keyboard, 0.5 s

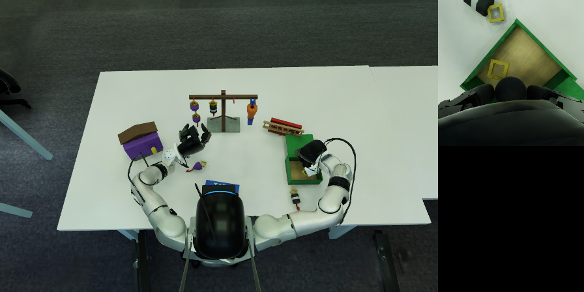R 326 909 413, 4 99 -12, -67 11 73, 36, tips -30 64 129, -30 108 124, -56 44 53. L -106 842 546, 2 9 100, 100 -3 -2, 47, tips 27 55 123, 31 114 125, 53 41 49. Camera 995, -2 88 48, 100 2 0

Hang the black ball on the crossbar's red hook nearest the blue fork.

R> a25 r4 w8 i3 q4 j6 x14 L> z5
